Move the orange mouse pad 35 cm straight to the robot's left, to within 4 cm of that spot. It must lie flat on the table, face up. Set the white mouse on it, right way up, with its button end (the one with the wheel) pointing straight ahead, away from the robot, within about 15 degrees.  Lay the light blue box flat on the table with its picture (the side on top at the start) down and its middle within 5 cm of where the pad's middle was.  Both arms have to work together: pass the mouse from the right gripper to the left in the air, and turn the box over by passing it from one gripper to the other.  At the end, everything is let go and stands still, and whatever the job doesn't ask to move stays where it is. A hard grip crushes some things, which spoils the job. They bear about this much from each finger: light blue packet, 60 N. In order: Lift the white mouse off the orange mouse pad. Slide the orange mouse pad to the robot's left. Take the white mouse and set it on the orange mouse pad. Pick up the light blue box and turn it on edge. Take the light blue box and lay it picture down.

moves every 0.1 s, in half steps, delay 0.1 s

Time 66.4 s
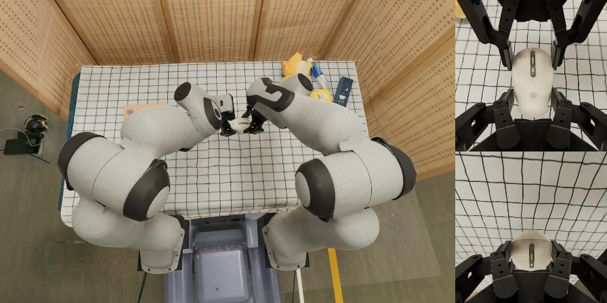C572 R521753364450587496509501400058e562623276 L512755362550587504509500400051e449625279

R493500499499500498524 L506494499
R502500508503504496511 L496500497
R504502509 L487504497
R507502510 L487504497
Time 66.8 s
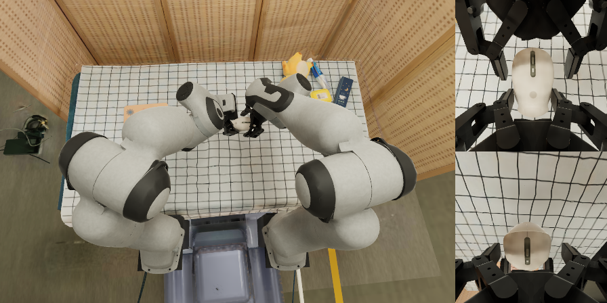C572 R520753363449586494510499400085e562623276 L515753362551586505509501400051e450625278

R507504510 L487504497
R506504508 L487504497
R506504508 L487504497
R506504508 L487504497
R506504508 L487504497
R516498510 L487504497
R523490511 L487504497
R547472510 L483504497501496502490
R570458510 L479504497501494502490
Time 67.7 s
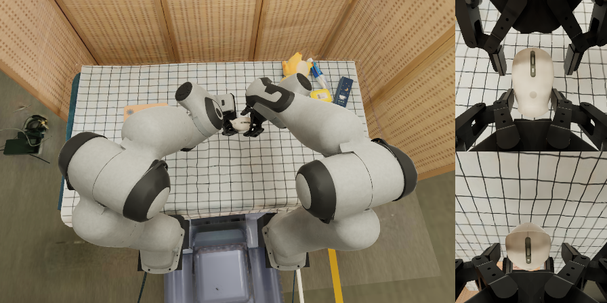C572 R521752363450586496509500400085e563623274 L514754362550586505510500400051e450625279

R568458506 L481504498500494500490
R579460501501498497500 L468504498500486500490
R587466495500496496500 L455506500500480500490
R596472490501494493500 L445508501502476499490
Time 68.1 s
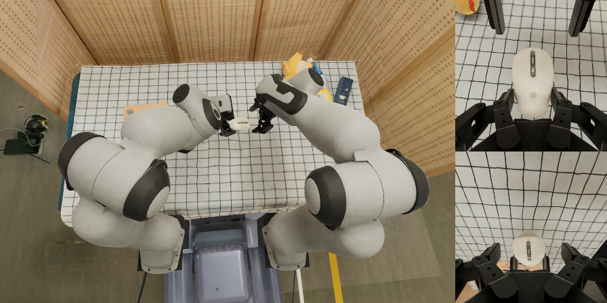C572 R529746365451587497509501400085e566622270 L510756363550587507515500401051e449625279

R602484485502492490500 L433510500502472499490
R605494481504490489500 L426508499502470499490
R606502476504488489500 L420508497503470501490
R577504480503488492500 L443500497504480500490
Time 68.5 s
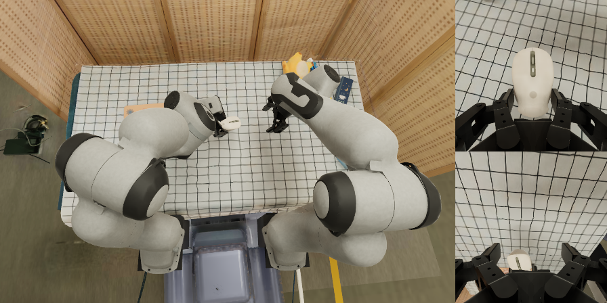C572 R543743363455589496511501401085e570622266 L501759364548587514531499405051e449625278

R577508480504486491500 L443500497504480500490
R583510479504484489500 L441502498504478498490
R598510476505482488500 L431506501504472500490
R578508481504486491500 L445502498504482500490
